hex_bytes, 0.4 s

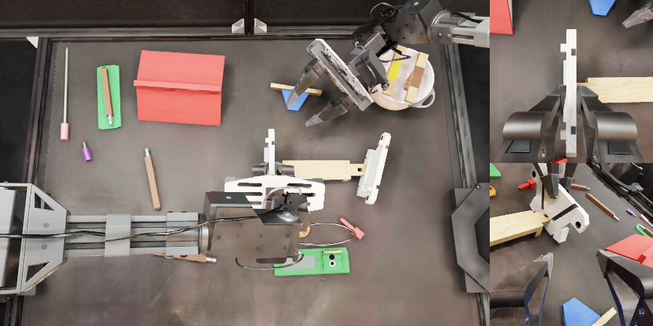R 97 630 226, -71 29 -64, -69 -44 57, 46. L 40 628 122, 1 87 50, 100 0 -1, 10. Camera 705, -1 98 20, 100 1 0

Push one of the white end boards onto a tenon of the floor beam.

8008008008008008003A57FC801800800800800FFF
